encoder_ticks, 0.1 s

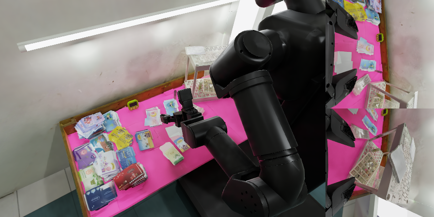R joints 58 -10 -3 -145 -7 26 3, 263 -217 206, 80 14 -58, 16 -99 -2, 82. L joints 57 13 4 -144 9 26 -1, 269 224 205, 81 -13 -58, -16 -99 -1, 82. Camera -261 588 919, 59 -34 -73, -50 -86 0
2713,1938,2015,400,1969,2344,2083,82,2702,2201,2092,412,2153,2339,2036,82

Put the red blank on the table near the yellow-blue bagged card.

2713,1938,2015,400,1969,2344,2083,82,2706,2225,2126,420,2164,2340,2000,82
